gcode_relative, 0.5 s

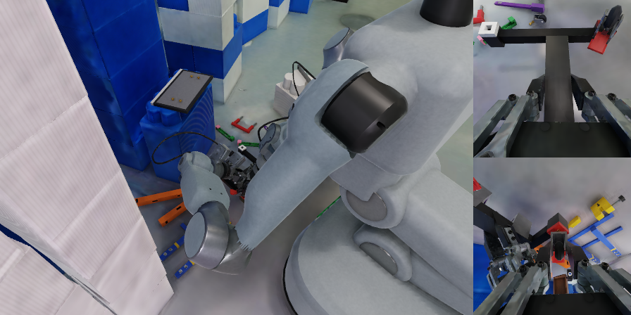R 295 145 139, 29 31 -91, -76 65 -2, 22. L 365 68 104, 0 -71 -71, -100 0 -1, 34. Camera -143 566 1000, 50 -44 -75, -66 -75 0

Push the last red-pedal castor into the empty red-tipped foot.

T1 G91 G1 X0.4 Y0.1 Z-4.2 A0.1 B0.5 C-1.1 S0.0
T2 G91 G1 X-0.6 Y-1.0 Z0.6 A0.0 B0.0 C0.0 S0.0
